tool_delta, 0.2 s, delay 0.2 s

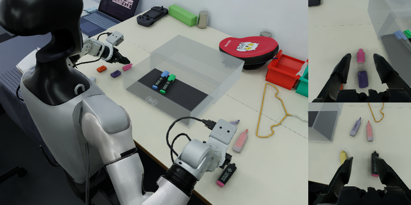R 178 594 407, 38 72 57, 82 2 -57, 49. L -125 609 881, 60 63 49, 65 -2 -76, 51. Camera 667, 0 70 71, 100 0 0

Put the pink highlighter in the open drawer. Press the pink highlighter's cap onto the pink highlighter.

R473548491492489508501 L500500500500500500501
